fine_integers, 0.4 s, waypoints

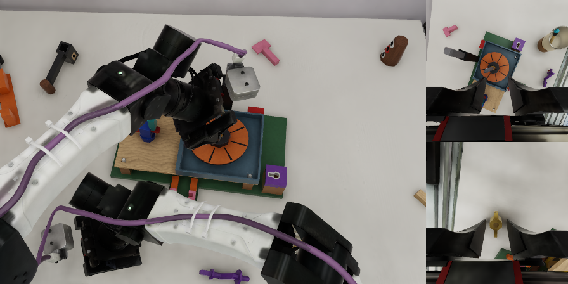R 173 172 20, -15 47 -87, 95 30 0, 52. L 362 -8 181, 22 -66 -72, -96 -26 -5, 55. Camera -12 22 863, 44 -4 -90, -1 -100 4
17322,17156,1968,-15889,-21766,-4240,5229,36208,-786,18148,20323,-15853,8762,5499

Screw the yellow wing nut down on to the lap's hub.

17325,17163,1976,-15888,-21765,-4243,0,36206,-788,18148,20345,-15841,8781,5443
